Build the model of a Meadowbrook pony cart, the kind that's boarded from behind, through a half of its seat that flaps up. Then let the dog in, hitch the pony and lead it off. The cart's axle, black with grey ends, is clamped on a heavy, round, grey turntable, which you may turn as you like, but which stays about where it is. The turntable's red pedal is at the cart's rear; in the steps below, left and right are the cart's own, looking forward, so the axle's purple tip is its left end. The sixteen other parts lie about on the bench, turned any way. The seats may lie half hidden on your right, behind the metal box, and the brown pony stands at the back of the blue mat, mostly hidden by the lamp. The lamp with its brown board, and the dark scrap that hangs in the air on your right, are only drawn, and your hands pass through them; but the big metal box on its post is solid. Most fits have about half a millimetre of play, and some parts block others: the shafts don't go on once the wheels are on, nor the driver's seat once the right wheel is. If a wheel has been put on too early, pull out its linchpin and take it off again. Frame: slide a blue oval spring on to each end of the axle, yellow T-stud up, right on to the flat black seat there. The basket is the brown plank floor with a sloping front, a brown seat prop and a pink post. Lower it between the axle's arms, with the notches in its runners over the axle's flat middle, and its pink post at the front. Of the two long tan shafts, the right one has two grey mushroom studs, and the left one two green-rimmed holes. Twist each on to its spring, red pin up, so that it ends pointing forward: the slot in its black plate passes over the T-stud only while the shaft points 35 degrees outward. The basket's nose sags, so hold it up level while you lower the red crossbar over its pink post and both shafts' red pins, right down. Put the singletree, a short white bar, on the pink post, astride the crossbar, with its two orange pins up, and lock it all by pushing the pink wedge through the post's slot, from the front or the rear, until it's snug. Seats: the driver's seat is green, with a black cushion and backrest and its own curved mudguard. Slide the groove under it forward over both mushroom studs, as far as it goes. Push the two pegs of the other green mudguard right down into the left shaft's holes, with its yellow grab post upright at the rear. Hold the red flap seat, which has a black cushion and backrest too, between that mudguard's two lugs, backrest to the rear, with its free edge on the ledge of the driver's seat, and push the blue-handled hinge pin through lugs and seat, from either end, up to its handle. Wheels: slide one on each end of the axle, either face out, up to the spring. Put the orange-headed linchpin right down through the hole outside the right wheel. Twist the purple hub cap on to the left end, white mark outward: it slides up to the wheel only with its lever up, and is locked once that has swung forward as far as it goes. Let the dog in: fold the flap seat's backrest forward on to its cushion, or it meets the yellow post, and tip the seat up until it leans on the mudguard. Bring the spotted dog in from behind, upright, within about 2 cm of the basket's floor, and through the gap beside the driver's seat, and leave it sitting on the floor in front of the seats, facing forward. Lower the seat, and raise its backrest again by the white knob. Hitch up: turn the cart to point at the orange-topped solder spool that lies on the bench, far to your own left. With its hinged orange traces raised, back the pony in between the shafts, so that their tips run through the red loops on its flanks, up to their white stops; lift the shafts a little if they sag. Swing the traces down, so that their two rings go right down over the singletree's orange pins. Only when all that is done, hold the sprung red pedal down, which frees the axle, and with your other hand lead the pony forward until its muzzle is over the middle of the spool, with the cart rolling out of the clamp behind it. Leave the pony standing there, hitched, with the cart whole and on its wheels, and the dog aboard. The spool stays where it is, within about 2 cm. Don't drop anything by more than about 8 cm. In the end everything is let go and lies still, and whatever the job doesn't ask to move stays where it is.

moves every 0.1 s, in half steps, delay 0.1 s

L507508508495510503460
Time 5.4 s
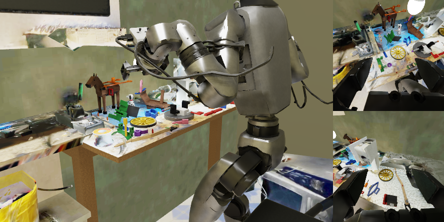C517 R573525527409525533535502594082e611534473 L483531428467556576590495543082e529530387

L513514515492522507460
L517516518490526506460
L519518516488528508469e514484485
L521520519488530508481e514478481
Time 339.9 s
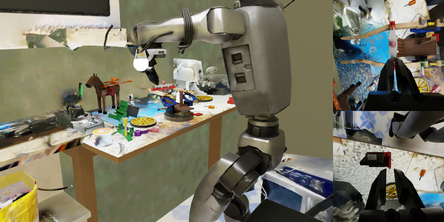C517 R572562523497600497448496415014e600484516 L493550494542587526555499416004e491503439

L504512499
L502510498
L502508498
L504508499
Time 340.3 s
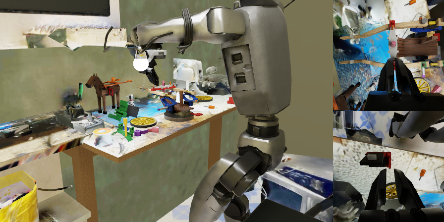C517 R572562523497600497448496415014e600484516 L493550494542587527555499416004e491503439

L504506499
L504506499
L502506498
L502508498
L502508498
L504506499
L504506499
L502506498
L502506498
L502506498
L502498498
L500488498496498499497
L500490498
L498494500
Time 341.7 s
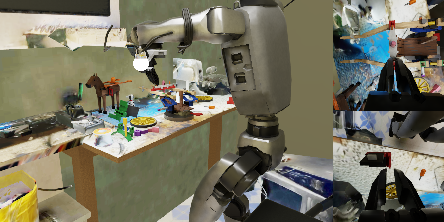C517 R572562523497600497448496415014e600484516 L493549494541587526555498417004e491503439

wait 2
L502502500
L503502503500500498497
L502504502
L500504500
L500504498
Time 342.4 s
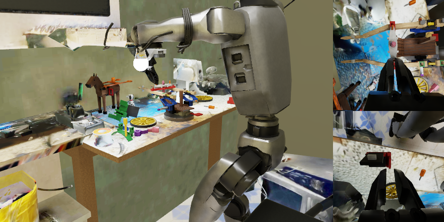C517 R572562523497600497448496415014e600484516 L493549494542587525555498417004e491502439

L500504498
L503506497
L503506497
L504506499
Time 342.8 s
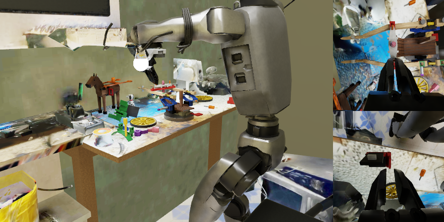C517 R572562523497600497448496415014e600484516 L493549494542587525555498417004e491502439

L506506501
L504506501
L502508500
L502508500
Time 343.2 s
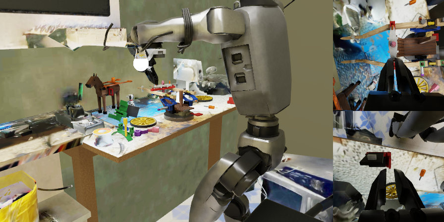C517 R572562523497600497448496415014e600484516 L493549494542587526555498417004e491502439

L502508500
L502508498
L502512498
L504512499
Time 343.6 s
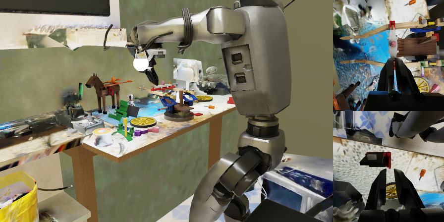C517 R572562523497600497448496415014e600484516 L493550494542587526555498417004e491503439

L502510498
L502508498
L502508498
L502508498
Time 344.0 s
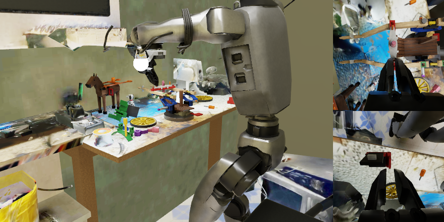C517 R572562523497600497448496415014e600484516 L493550494542587526555498417004e491503439

L504506499
L504506499
L504506499
L502508498
L500508498
L502506498
L502506498
L502506498
L502506498
L502504498
L502500500
L500500500500500500514
L500502500500500500510
L502502500500500500507
hold
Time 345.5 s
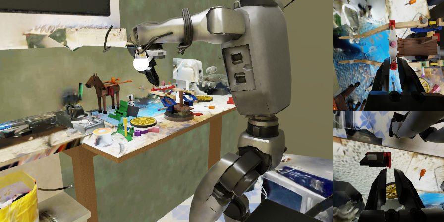C517 R572562523497600497448496415014e600484516 L493550494542587526555498417014e491503439

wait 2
L497490497
L493478496
L491470494
L493468494
L493466494
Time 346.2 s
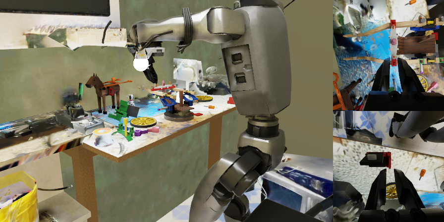C517 R572562523497600497448496415014e600484516 L491547493541588526556498417014e491501439

L495466497
L498476498
L500488500
L502494500
